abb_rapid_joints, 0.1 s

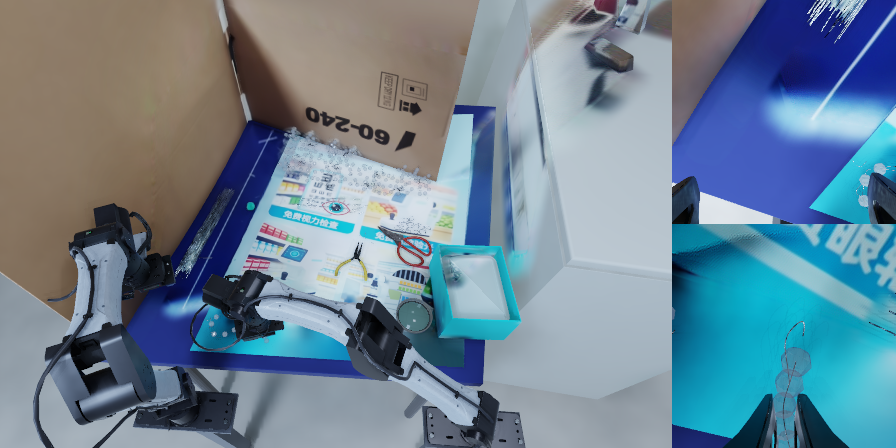R joints 71 146 136 -75 5 53, 178 168 35, 10 4 -99, 31 -95 -1, 12. L joints 24 76 63 -68 0 0, 225 413 135, 14 7 -99, 41 -91 0, 84. Camera -154 -13 972, 57 2 -82, 6 -100 1
T_ROB_R: MoveAbsJ [71.3,146.4,136.1,-75.4,4.7,53.0], vmax, fine, tool0;
T_ROB_R: g_MoveTo 12.4;
T_ROB_L: MoveAbsJ [24.4,76.4,62.8,-67.6,-0.1,0.3], vmax, fine, tool0;
T_ROB_L: g_MoveTo 83.8;

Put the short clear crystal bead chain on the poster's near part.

T_ROB_R: MoveAbsJ [71.2,148.0,134.7,-73.5,4.9,52.9], vmax, fine, tool0;
T_ROB_R: g_MoveTo 6.7;
T_ROB_L: g_MoveTo 84.4;
